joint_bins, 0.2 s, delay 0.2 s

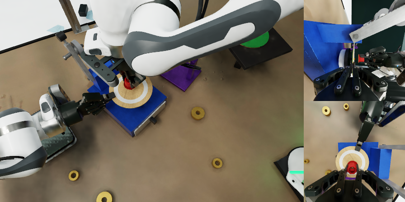R joints 9 32 41 -96 -23 120 -55, 489 -77 194, 1 0 -100, 94 35 1, 33. L joints 7 51 -42 -112 -101 128 75, 485 -5 152, 2 -100 0, 0 0 100, 5. Camera 136 4 788, 39 -18 -90, -42 -91 0

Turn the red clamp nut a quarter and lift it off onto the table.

128 129 128 128 128 129 128 0 128 128 128 129 129 128 127 0
